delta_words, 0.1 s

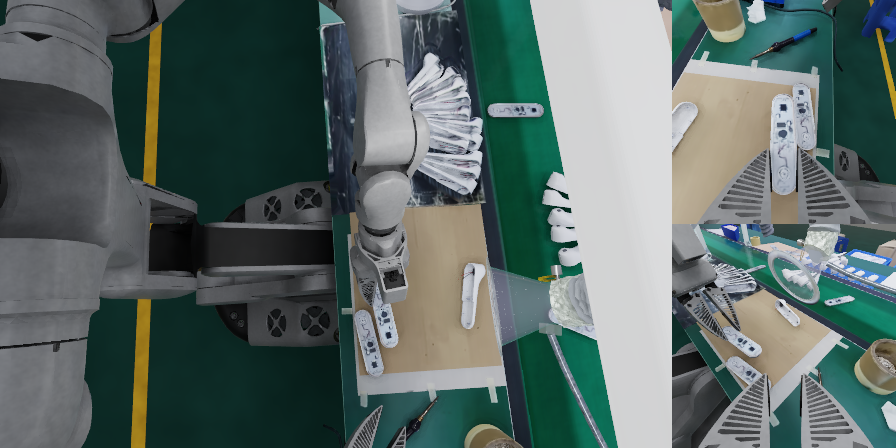R 89 696 -210, 46 71 53, 76 0 -65, 42. L 92 775 8, 9 88 -46, -98 0 -21, 33. Base. Camera 845, 0 98 20, 100 0 0

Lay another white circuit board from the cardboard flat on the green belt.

R right 0 open 1 L right 3 down 1 away 8 ccw 1 close 3 B500500500
